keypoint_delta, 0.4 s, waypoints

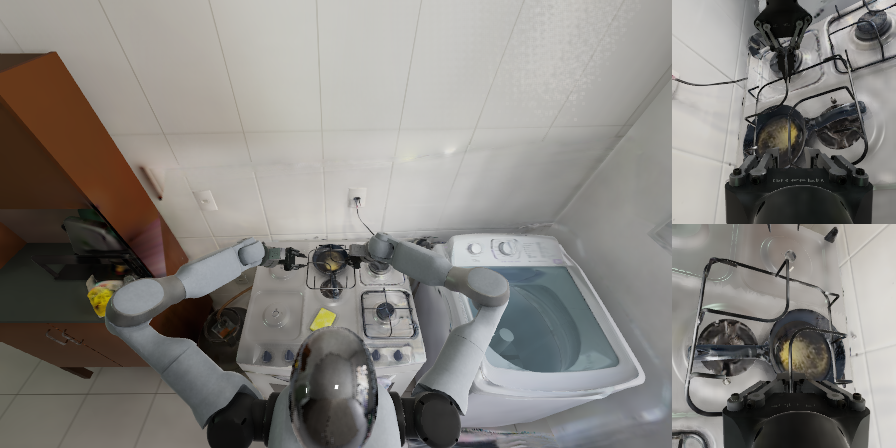R 36 997 732, -43 82 38, -1 -43 90, 5. L -130 939 694, 57 71 41, 0 50 -87, 32. Camera 1136, 0 72 70, 100 0 0

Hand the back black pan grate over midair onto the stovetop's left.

R500500500500498505500502496 L544552531498499506498504498
